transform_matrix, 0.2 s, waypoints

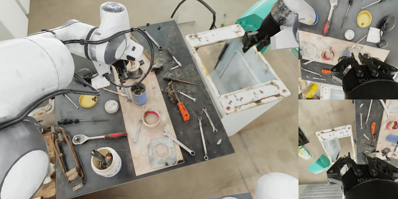R 541 -423 335, 17 -1 -99, 1 100 -1, 49. L 588 73 161, -5 6 -100, 94 35 -2, 24. Camera 117 8 843, 46 -6 -89, -12 -99 0
right matrix: -0.985 0.005 0.171 0.541 0.004 1.000 -0.008 -0.423 -0.171 -0.007 -0.985 0.335; gripper: 0.049
left matrix: -0.351 0.935 -0.049 0.588 0.933 0.353 0.061 0.073 0.074 -0.024 -0.997 0.161; gripper: 0.024

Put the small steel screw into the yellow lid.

right matrix: -0.985 0.005 0.172 0.541 0.004 1.000 -0.006 -0.423 -0.172 -0.006 -0.985 0.335; gripper: 0.048
left matrix: -0.343 0.938 -0.050 0.604 0.930 0.346 0.123 0.039 0.133 -0.004 -0.991 0.162
